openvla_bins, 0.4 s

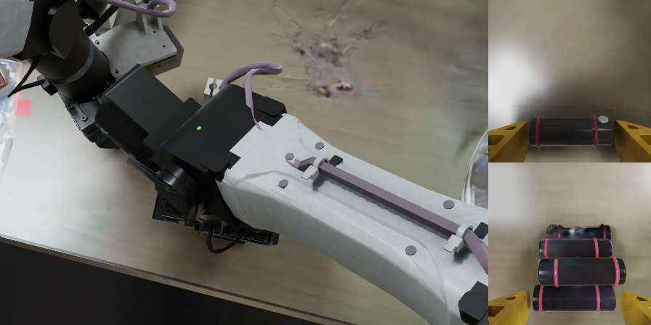R -21 43 692, 3 17 98, 98 19 -6, 64. L -147 -65 771, 17 27 95, 54 78 -32, 59. Camera 703, 4 -40 -92

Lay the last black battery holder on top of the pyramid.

126 124 124 128 128 128 228 130 123 125 129 128 127 116
